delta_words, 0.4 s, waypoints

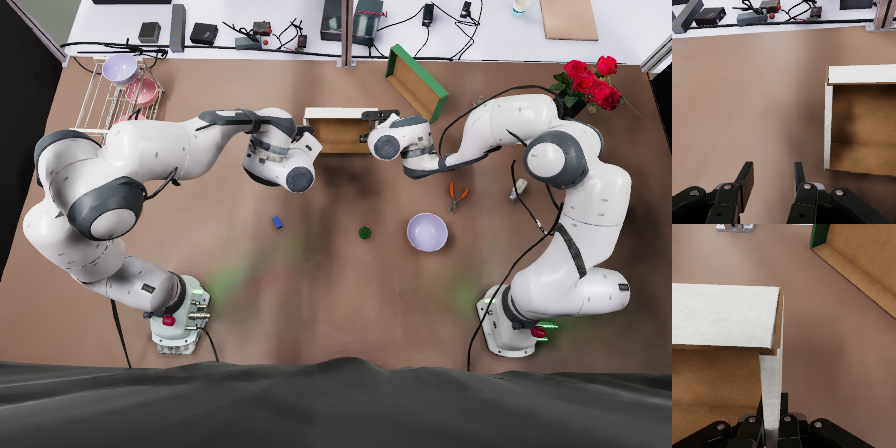R 135 1148 733, 2 79 61, 100 -5 3, 10. L -164 1045 629, -19 70 69, 98 15 12, 37. Camera 1219, -1 95 32, 100 1 0

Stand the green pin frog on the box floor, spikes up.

R right 11 up 22 near 24 tipnear 8 close 10 L up 6 near 72 tipnear 6 ccw 2 tipleft 3 close 1
